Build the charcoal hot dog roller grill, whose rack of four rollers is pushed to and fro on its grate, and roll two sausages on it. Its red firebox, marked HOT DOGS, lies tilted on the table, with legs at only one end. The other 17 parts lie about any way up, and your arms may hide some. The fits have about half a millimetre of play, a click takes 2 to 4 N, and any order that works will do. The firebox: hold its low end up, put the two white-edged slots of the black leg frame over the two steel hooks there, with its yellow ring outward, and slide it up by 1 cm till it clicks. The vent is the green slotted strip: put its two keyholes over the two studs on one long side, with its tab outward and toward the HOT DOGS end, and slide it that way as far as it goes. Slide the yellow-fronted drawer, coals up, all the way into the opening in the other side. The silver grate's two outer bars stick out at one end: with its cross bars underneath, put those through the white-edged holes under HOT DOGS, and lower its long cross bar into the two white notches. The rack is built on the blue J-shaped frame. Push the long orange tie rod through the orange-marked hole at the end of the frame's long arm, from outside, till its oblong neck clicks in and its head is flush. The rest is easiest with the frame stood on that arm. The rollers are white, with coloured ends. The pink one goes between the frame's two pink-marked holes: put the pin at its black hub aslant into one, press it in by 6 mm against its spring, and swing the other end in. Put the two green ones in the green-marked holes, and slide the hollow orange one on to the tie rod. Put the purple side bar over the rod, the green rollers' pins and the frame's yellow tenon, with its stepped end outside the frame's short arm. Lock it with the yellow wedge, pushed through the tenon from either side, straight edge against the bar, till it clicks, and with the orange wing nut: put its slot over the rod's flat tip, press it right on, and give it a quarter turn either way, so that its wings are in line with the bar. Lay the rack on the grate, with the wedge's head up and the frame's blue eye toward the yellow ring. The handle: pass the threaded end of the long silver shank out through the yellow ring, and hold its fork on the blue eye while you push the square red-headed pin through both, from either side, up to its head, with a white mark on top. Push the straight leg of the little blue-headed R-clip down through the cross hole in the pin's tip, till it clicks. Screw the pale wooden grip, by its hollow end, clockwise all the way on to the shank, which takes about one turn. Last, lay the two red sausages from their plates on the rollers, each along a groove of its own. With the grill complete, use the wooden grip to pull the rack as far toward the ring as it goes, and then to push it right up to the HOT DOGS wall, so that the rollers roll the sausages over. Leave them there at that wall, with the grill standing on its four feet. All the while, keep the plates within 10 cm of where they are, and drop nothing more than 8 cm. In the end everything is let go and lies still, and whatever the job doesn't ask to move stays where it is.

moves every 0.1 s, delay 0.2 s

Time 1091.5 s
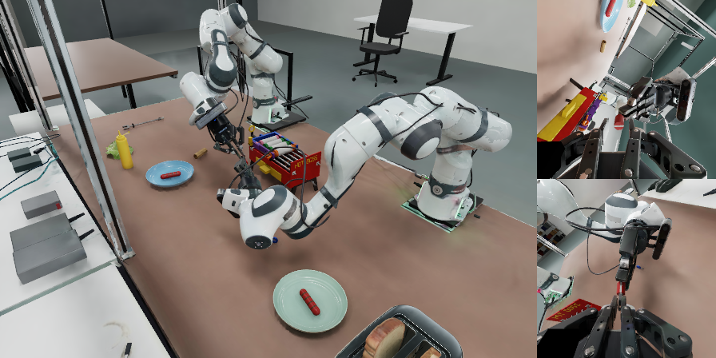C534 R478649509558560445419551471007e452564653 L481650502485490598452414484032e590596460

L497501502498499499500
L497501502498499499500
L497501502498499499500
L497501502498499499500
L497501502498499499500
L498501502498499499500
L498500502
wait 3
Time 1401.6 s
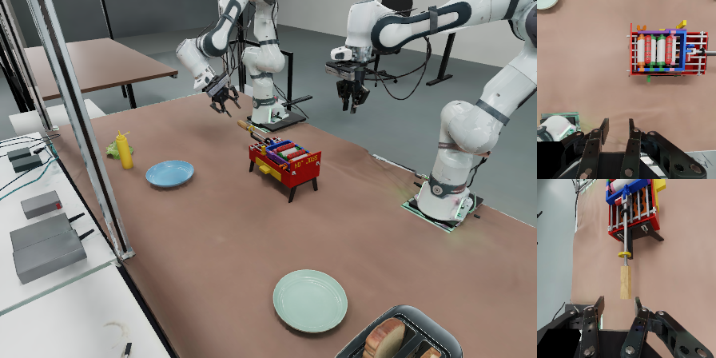C534 R463652616557582503429551451050e487532695 L575620543500600500441500581032e688538503

R505510485498500497500
R505507485498500497500
R505505484497500496500
R506503484497500496500
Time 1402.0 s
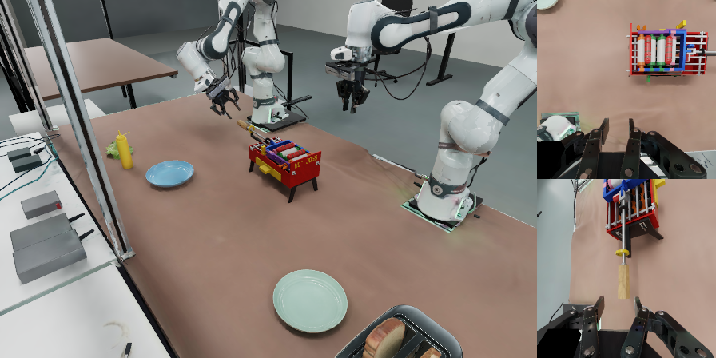C534 R463654617557582504429551451050e487532694 L575620543500600500441500581032e688538503

R506502484497500496500
R505502485497500497500
R505502485497500497500
R505502485497500497500
R506502485497500496500
R506502485498500496500
R504502487498500497500
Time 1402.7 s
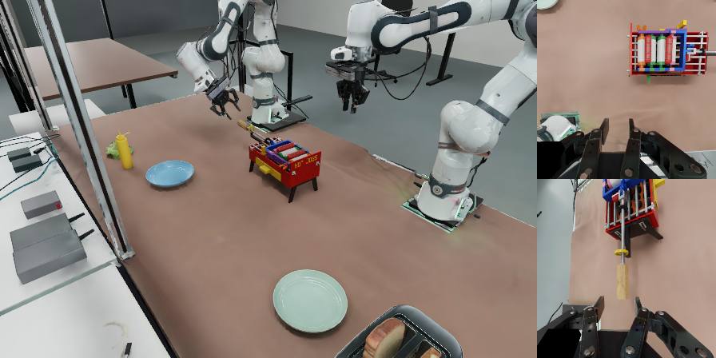C534 R463655616557582503429551451050e486532694 L575620543500600500441500581032e688538503

R503502488
R503501488
R503500488
R503500488
